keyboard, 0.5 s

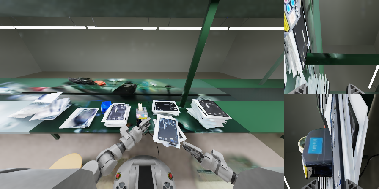R 319 624 328, -71 7 70, 5 100 -4, 29. L 53 482 422, 67 3 74, 2 -100 3, 43. Base. Camera 672, 0 50 87, 100 0 0

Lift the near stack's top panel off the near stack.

R> a1 f7 w1 L> d9 s2 i1 l1
